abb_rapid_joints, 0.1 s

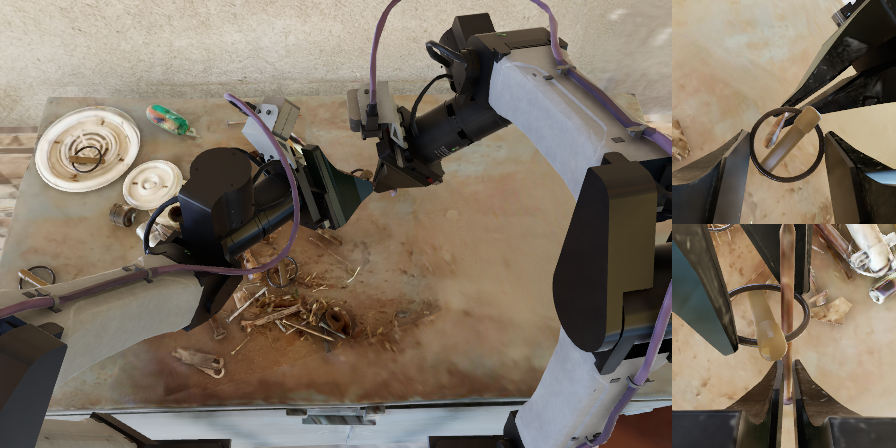R joints 9 110 86 -64 -49 -86, 347 -71 115, -8 75 -65, 99 10 0, 5. L joints -28 88 32 45 20 -32, 332 -29 141, 66 -73 -18, -53 -63 57, 48. Camera 6 -6 692, 44 -1 -90, -1 -100 0
T_ROB_R: MoveAbsJ [8.7,109.7,86.5,-63.5,-49.1,-85.6], vmax, fine, tool0;
T_ROB_R: g_MoveTo 5.5;
T_ROB_L: MoveAbsJ [-27.7,87.9,31.9,44.8,19.7,-31.8], vmax, fine, tool0;
T_ROB_L: g_MoveTo 48.1;

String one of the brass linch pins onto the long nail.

T_ROB_R: g_MoveTo 0.0;
T_ROB_L: MoveAbsJ [-27.9,87.9,31.8,45.8,19.5,-31.9], vmax, fine, tool0;
T_ROB_L: g_MoveTo 30.0;
